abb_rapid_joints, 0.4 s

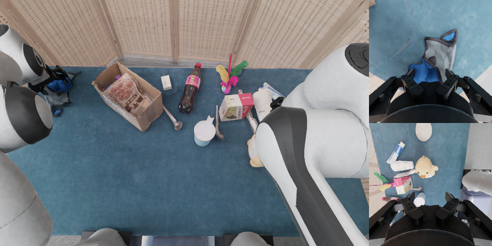R joints 1 -41 0 -153 0 113 45, 333 -247 325, 2 -1 -100, -100 -1 -2, 85. L joints 17 47 11 -90 -12 136 130, 623 557 33, -1 -1 -100, -61 79 0, 85. Camera 151 -9 871, 36 0 -93, 3 -100 1
T_ROB_R: MoveAbsJ [0.6,-41.2,0.0,-153.1,-0.5,112.8,45.1], vmax, fine, tool0;
T_ROB_R: g_MoveTo 85.0;
T_ROB_L: MoveAbsJ [16.6,46.9,11.0,-90.2,-11.8,135.7,130.5], vmax, fine, tool0;
T_ROB_L: g_MoveTo 85.0;

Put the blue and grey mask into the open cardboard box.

T_ROB_L: MoveAbsJ [16.7,47.8,10.8,-89.8,-11.9,136.1,130.5], vmax, fine, tool0;
T_ROB_L: g_MoveTo 45.0;
